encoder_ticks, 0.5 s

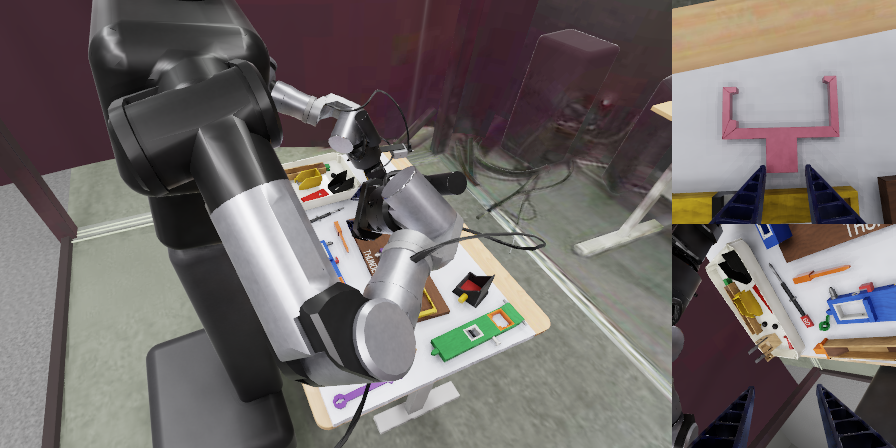R joints -19 -55 30 -118 -91 60 -29, 247 -54 224, 0 74 -67, -47 -59 -65, 48. L joints -35 29 -44 -69 24 48 55, 470 168 21, 49 -9 -87, -18 -98 0, 31. Camera -19 -605 821, 26 64 -72, 92 -38 0
1833,1424,2390,706,1017,2733,1721,48,1647,2381,1546,1258,2316,2590,2672,31

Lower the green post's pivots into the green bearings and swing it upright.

1788,1398,2399,779,1063,2765,1640,67,1683,2429,1557,1132,2306,2658,2641,31
